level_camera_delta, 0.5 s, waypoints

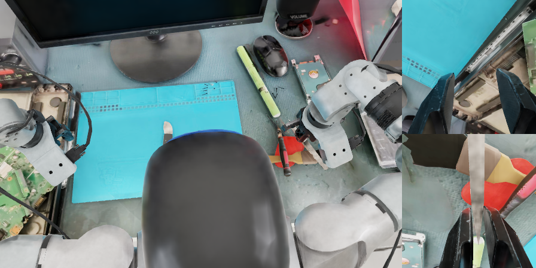R 211 637 286, -2 100 7, -91 1 -41, 9. L -268 594 251, 7 97 22, -79 19 -58, 36. Camera 682, 0 91 42, 100 0 0

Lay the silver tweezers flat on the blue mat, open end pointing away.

R500467497498499501491 L500500500500499500502
